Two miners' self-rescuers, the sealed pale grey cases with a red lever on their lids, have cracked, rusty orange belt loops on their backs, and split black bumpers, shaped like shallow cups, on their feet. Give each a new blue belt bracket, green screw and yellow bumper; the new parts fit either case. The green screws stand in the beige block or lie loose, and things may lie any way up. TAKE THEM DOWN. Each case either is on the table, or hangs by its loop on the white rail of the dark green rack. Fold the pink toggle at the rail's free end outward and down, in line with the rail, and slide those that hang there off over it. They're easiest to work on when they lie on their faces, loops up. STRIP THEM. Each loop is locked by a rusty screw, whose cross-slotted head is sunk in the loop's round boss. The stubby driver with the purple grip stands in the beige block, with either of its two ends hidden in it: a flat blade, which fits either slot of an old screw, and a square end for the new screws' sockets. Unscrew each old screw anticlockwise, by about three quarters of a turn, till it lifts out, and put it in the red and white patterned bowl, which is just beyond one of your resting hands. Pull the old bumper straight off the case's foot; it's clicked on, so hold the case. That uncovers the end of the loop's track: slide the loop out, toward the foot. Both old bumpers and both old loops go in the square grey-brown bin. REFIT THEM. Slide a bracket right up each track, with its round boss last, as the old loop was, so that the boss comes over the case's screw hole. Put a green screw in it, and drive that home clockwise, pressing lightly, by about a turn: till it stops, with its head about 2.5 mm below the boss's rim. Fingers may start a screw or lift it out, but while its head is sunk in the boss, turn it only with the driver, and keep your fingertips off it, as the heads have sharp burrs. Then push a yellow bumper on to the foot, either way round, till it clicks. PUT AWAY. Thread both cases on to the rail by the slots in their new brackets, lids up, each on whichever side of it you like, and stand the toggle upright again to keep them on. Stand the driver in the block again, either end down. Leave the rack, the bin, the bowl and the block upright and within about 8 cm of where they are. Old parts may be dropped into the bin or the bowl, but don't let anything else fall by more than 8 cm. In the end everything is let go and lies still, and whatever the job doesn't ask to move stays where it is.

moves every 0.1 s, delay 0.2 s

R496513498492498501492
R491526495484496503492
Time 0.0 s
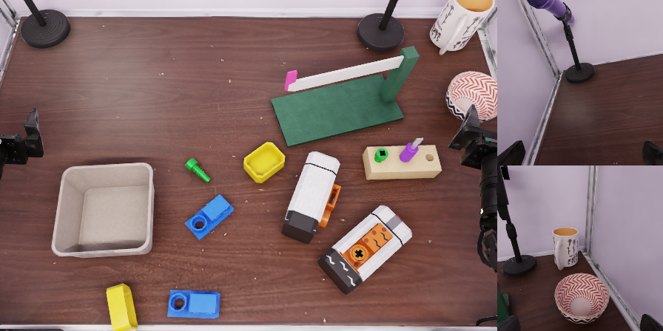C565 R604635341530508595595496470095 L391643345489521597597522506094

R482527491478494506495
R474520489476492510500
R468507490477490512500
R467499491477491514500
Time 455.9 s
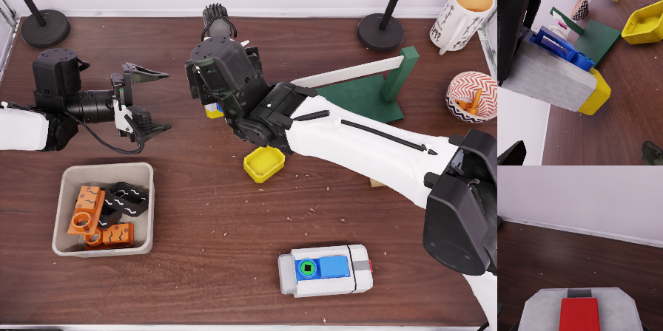C565 R483634368474544586596501529074 L461653358593526527495579439093

hold
hold
hold
hold
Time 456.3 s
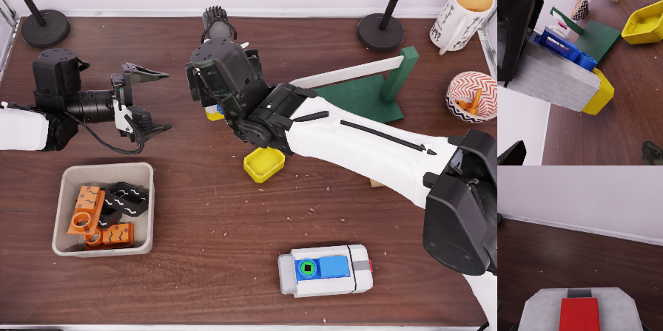C565 R483635367474544586596500529074 L461653358593526527495579439093

hold
R501497500
R501495500501500501490
R504494500502499502490
R508493499503499502490
R511489499504498503490
R514477500505499505490
R515463503507499508490
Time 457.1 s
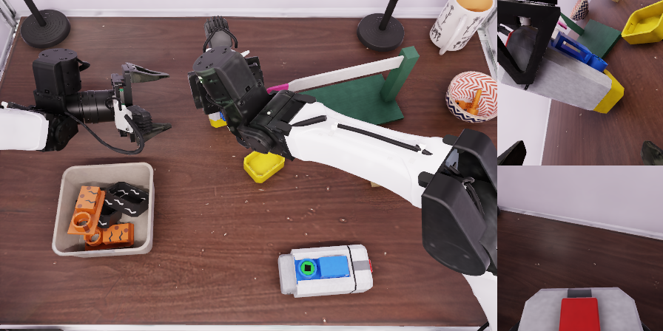C565 R485644365474548584595497531074 L461653358593526527495579439093

R516457505508500508490
R516460505508500508490
R515465505507500507490
R513469503506500506490
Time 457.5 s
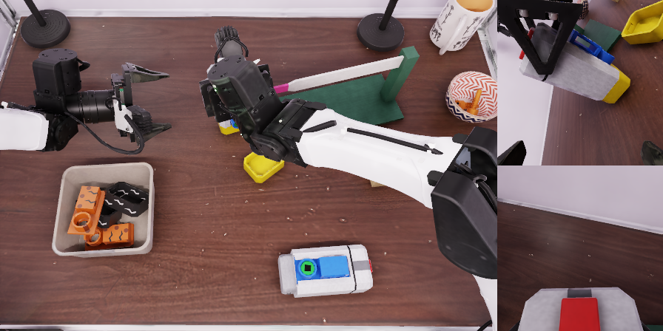C565 R489642365473547584595498531074 L461653358593526527495579439093

R511470504505500505490
R509469504505501505490
R509469505505501505490
R509470505505502505490
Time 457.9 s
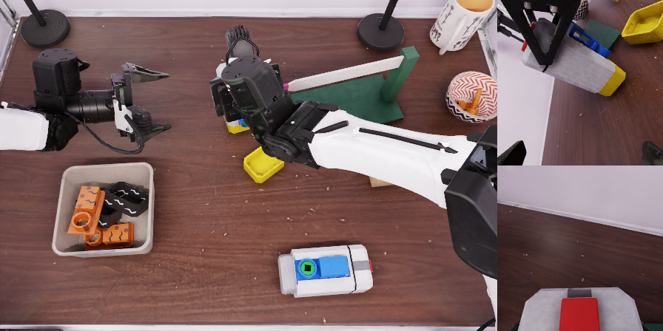C565 R493643365473547584595498532074 L461653358593526527495579439093

R509470506505502505490
R509470506505502505490
R508470506505502505490
R508470505505502505490
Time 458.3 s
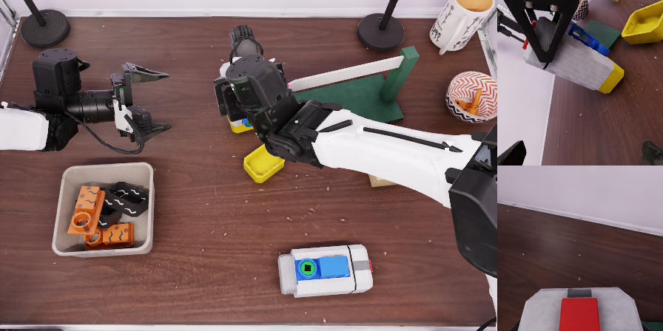C565 R494643365474547584595497531074 L461653358593526527495579439093

R506470505505501505490
R505470504505501505490
R504470504505501505490
R504470504505501505490
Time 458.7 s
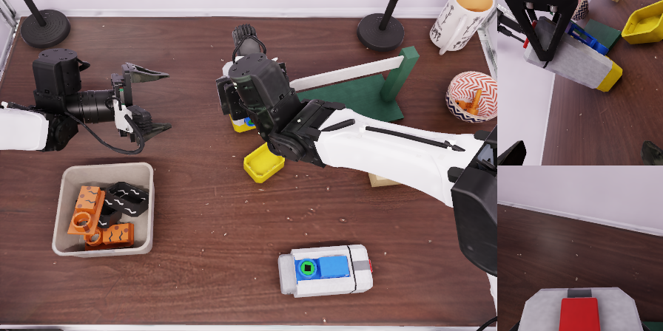C565 R495643366474547585595497530074 L461653358592527527495579439093

R503471504505501505490
R502478504504501504490
R500490502502500502490
R499502501
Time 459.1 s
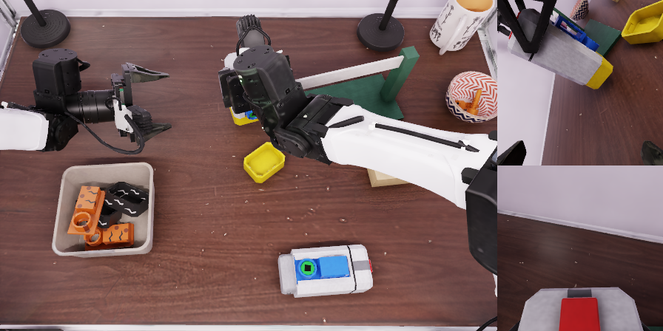C565 R496635367473542587596500530074 L461653358592527527495579439093

R499509500
R499509500
R499509500
R499509500
R499508500
R499508500
R499508500
R499508500
R499508500
R499507500
R499506500
